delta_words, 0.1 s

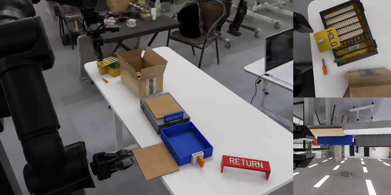R -64 708 669, 93 -1 37, -1 -100 0, 31. L -264 647 1353, 3 100 0, 37 -1 -93, 72. Camera 761, 0 56 83, 100 0 0

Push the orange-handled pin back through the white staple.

R right 0 close 1 L right 6 up 2 near 9 cw 10 tipright 1 close 9
